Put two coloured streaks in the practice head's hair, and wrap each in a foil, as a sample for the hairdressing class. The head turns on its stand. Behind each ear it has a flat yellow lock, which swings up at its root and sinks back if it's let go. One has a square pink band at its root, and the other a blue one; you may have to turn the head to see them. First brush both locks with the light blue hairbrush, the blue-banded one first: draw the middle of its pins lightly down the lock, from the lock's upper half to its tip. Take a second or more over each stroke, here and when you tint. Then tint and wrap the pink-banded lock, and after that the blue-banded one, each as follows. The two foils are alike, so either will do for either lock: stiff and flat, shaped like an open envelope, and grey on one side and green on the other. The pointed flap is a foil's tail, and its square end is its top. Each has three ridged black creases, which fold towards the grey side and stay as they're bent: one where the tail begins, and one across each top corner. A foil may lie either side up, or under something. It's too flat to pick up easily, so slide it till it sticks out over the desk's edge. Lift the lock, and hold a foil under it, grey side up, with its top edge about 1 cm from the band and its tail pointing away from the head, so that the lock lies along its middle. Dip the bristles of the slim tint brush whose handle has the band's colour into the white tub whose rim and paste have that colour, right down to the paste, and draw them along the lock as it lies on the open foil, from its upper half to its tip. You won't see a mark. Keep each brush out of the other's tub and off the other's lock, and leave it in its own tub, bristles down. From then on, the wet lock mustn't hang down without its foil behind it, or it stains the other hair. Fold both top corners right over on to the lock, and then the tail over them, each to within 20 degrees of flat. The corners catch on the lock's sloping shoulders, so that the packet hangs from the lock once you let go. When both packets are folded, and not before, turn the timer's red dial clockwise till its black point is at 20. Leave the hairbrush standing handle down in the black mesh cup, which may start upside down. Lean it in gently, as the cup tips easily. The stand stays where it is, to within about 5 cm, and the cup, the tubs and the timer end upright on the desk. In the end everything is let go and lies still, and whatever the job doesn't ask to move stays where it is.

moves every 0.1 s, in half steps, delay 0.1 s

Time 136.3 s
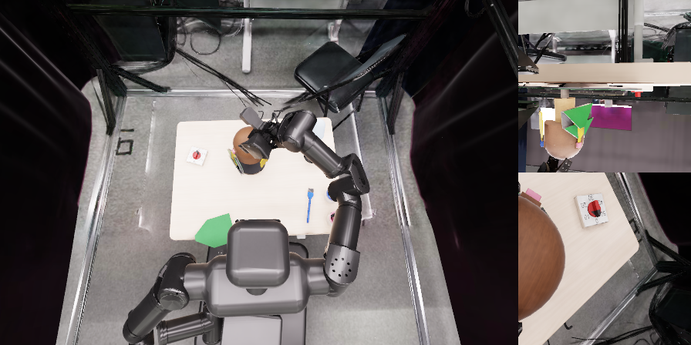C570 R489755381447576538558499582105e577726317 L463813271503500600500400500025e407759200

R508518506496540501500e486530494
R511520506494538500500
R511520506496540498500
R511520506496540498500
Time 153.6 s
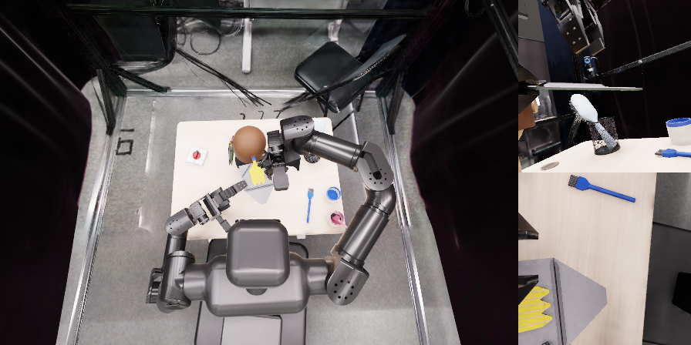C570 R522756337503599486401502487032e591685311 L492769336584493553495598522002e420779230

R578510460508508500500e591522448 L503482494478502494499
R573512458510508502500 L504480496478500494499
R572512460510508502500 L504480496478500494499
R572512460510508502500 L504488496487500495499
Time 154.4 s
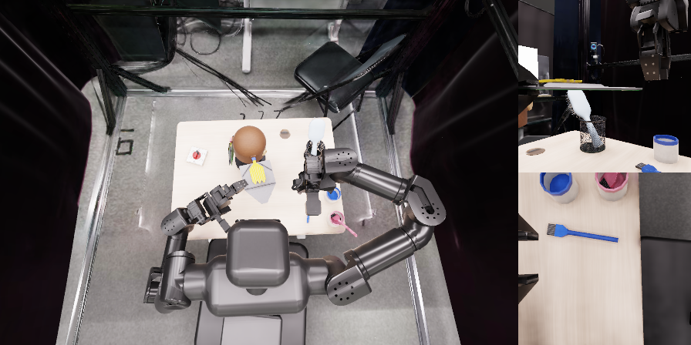C570 R549760324503600499400503498031e620692289 L492764335584499554500600501002e418778230

hold
hold
Re500502500
R497506497500498500500e500506503
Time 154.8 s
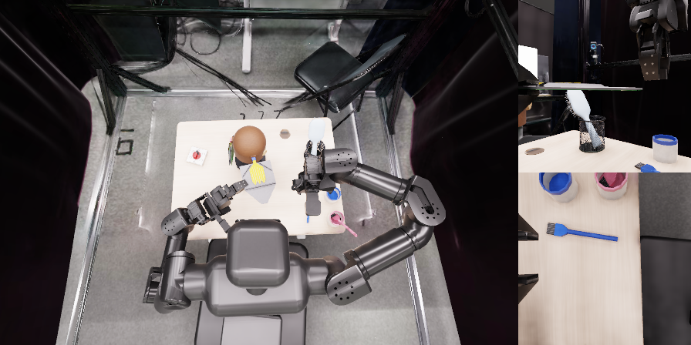C570 R549760324502600499400502498031e620693289 L492764334584499554500600501002e418778230

R493510496499496501500e501512504
R490516493500496503500e500520506
R487522493500494503500e501526507
R483526488500494503500e501532507
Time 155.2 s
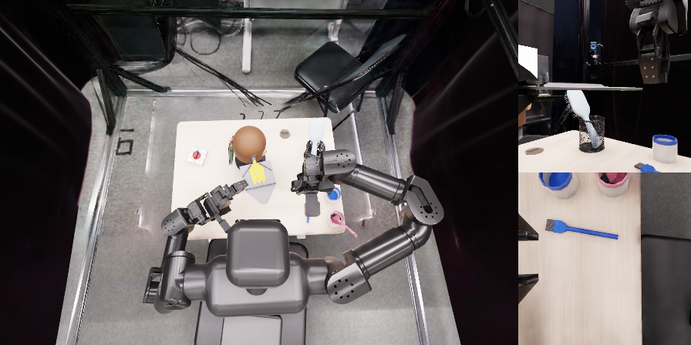C570 R548762323501600499400501495031e620696290 L492764334584499554500600501002e418778230

R482530487500494503500e501538507
R479532484500494506500e501544504
R481534482500494508500e503550500
R481536482500494508500e503552497
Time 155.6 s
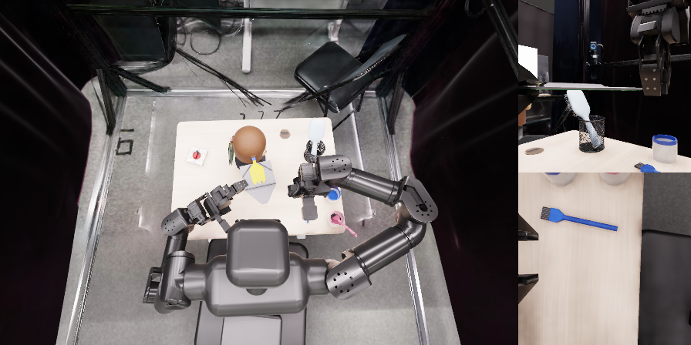C570 R544768322499600501400499491031e620704291 L493764334584499554500600501002e418778230

R479536481501496507500e503556494
R481536480501498507500e505558490
R484538480500500508500e505560485
R488538481501502510500e506560478
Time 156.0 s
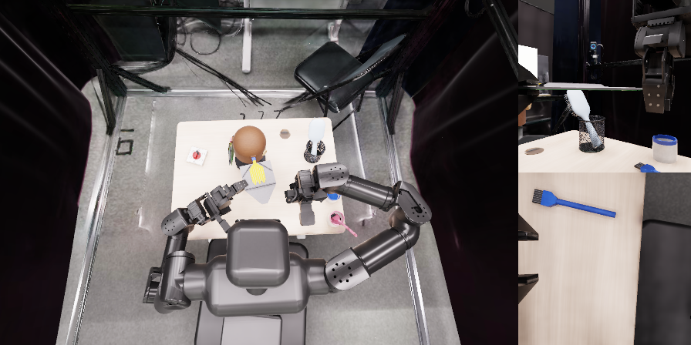C570 R541774319494600503401494489031e621714289 L493764334584499554500600501002e418778230

R492538480503502509500e508558473
R495536480501504507500e508556468
R499536482503508506500e507554463
R505536482504510504500e510550458
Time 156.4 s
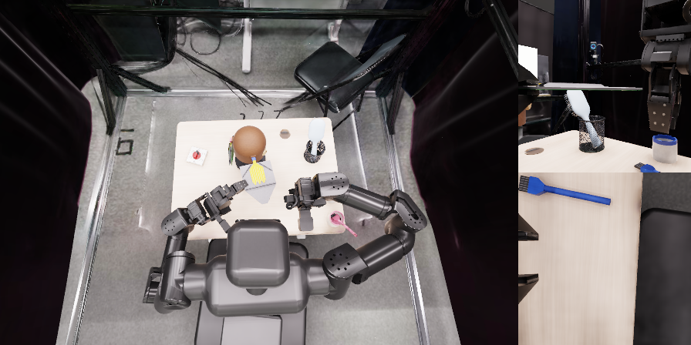C570 R540782317489599507401489491031e622727283 L493764334584499554500600501002e418778230

R511534479503510503500e508544454
R516532482503510503500e510540452
R520532484503512500500e510534449
R525532482501512499500e509530448
